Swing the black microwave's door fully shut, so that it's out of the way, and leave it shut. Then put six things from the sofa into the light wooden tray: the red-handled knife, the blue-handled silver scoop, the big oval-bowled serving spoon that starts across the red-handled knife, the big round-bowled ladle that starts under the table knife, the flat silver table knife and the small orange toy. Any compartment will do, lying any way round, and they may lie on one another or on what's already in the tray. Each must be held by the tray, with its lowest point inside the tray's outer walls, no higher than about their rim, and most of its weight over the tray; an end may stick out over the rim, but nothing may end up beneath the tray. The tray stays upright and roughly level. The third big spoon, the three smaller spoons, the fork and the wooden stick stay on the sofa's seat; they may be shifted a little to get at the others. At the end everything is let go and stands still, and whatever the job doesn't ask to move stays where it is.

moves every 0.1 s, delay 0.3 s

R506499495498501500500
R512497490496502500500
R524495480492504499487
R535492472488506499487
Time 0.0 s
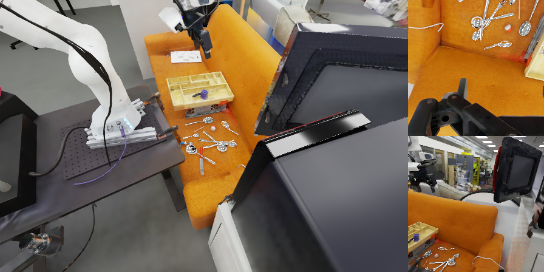C554 R498598416523597504455507589087e374506371

R540491470486507500488
R544491470485507500490
R545491469485507501490
R545491468484508501491
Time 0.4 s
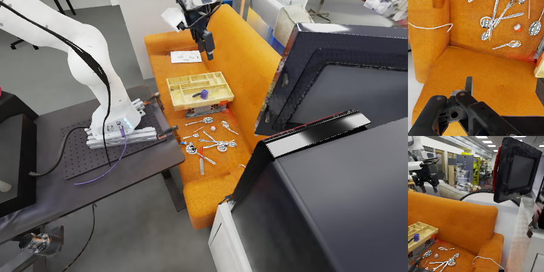C554 R502597411525597498458512590075e376505374

R535492475488506502500
R535492476488507501490
R536490473487507501490
R540488469485508500490
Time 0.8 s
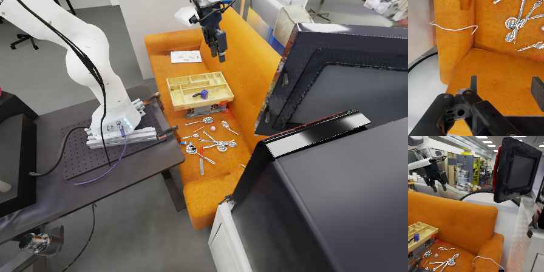C554 R513595402525596484464524590065e385501380

R533490476488506501500
R535491476488506501489
R537490473487507500489
R541488469485507500490
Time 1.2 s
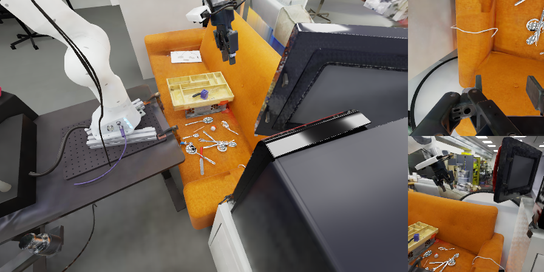C554 R521593396524593474468533589055e393499384

R533490476488506500500
R535491476488506500490
R537490473487507500490
R541488469486508500491
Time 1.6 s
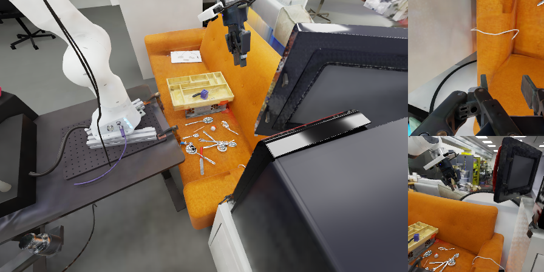C554 R530591388523590462473543586044e402498387

R534490476489506500500
R537490476488506500490
R538489474487507499490
R542487470486508499490
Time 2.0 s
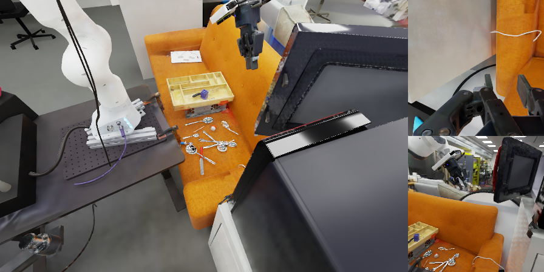C554 R540588380520584450478553582034e413498388

R535490477489506499500
R537491476489507500489
R538490473487507499489
R542487470485508499490
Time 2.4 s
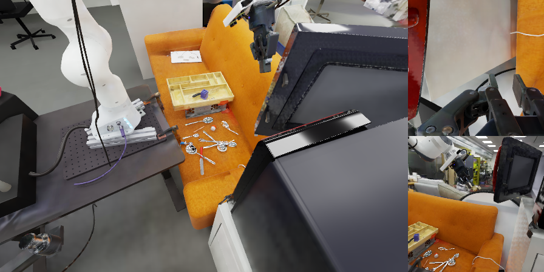C554 R549586372518578440483562576024e423500390

R535490476489506499500
R536490474489506499491
R537489470488507499491
R540486465486508499492
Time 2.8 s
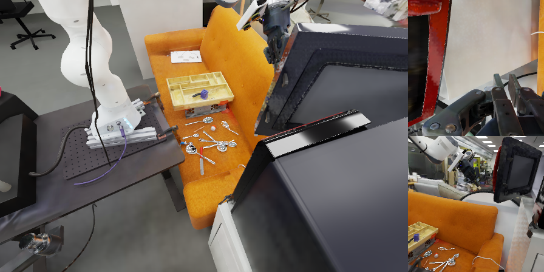C554 R557584365515571431487570570013e433503391

R535488459486508499500
R530490455487507499500
R523492456489506498500
R513492458491505498490
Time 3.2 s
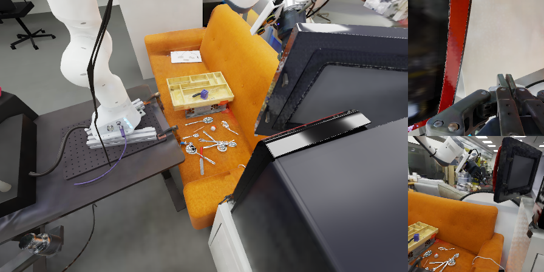C554 R566582356511563423491578562004e443507391

R506492462493504499496
R502492467494503499496
R502492472495502499500
R503493477496501499500
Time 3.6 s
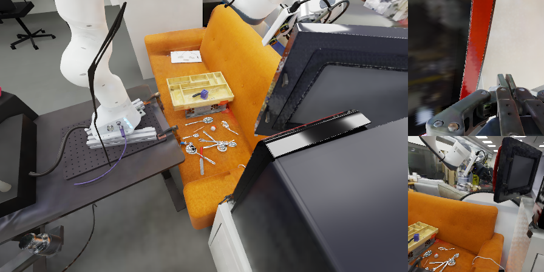C554 R571582344507556417494583555002e450512390

R504495482496501499500
R504496485497500499500
R504497486497500499500
R505497486497500499500
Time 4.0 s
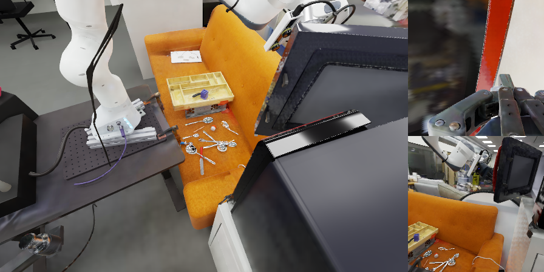C554 R569580336504553415496585553000e451512389

R505497486497499498500
R505498486497499498500
R504498488
R504499491
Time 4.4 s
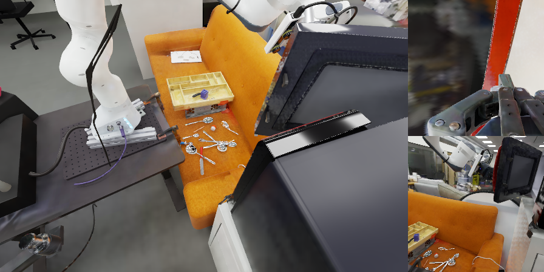C554 R569580333503552415496586552000e451512389

R504499494
R504499495
R504499495
R504499495
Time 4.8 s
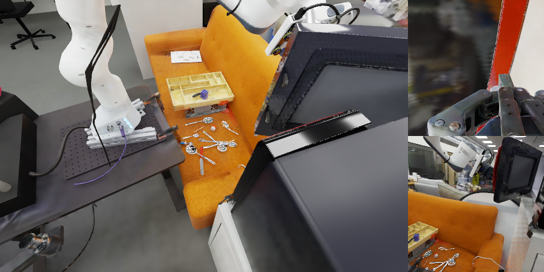C554 R569580331503551414496586551000e451512388

R503499496
R502500497
hold
hold
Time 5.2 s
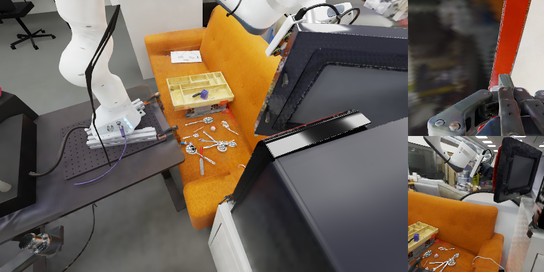C554 R570580330504550414497587550000e451512388

R499500498
R497499495
R497499494
R496499492
R495499492
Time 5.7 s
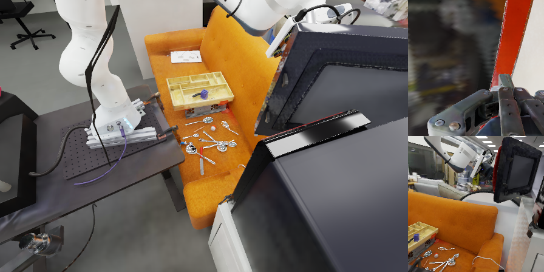C554 R570580329505550413497587550000e451512388

R494499493
R494498493
R493497493
R493496494
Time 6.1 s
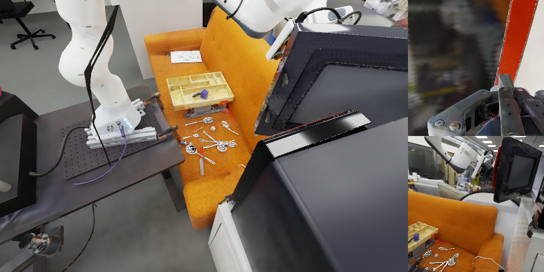C554 R570580327505549413497587549000e451512387

R492496494
R492496494
R492495494
R491495494
